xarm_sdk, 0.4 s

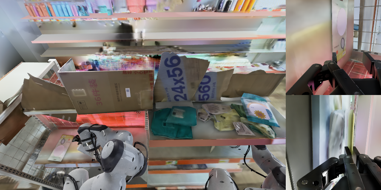R 675 -788 55, 93 5 -36, 36 2 93, 9. L 376 569 97, 7 86 -50, 5 50 86, 50. Camera -57 33 1085, 70 0 -72, 0 -100 0
right.set_servo_cartesian([675.1, -788.2, 55.3, 110.9, -0.1, 93.3])
right.set_gripper_position(88)
left.set_servo_cartesian([376.4, 568.7, 96.6, 120.2, -0.1, 175.0])
left.set_gripper_position(488)

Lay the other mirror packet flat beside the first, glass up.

right.set_servo_cartesian([657.2, -788.4, 103.6, 104.6, -0.3, 93.2])
right.set_gripper_position(2)
left.set_servo_cartesian([366.5, 490.5, 118.9, 121.1, -0.4, 169.8])
left.set_gripper_position(486)
